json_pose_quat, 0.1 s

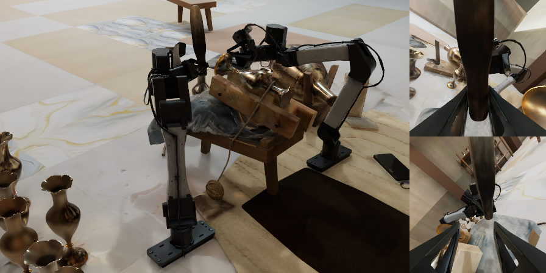R 307 -106 391, 36 93 4, 66 -22 -72, 59. L 350 -25 357, -4 -100 4, -84 6 54, 33. Camera -745 899 851, 67 -57 -47, -65 -76 0
{"right": {"position": [0.307, -0.106, 0.391], "rotation": [0.610, -0.679, -0.137, -0.386], "gripper": 0.059}, "left": {"position": [0.350, -0.025, 0.357], "rotation": [0.641, 0.601, -0.345, 0.330], "gripper": 0.033}}

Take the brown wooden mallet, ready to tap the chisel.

{"right": {"position": [0.326, -0.103, 0.390], "rotation": [0.614, -0.639, -0.182, -0.427], "gripper": 0.060}, "left": {"position": [0.350, -0.024, 0.357], "rotation": [0.641, 0.601, -0.345, 0.331], "gripper": 0.000}}
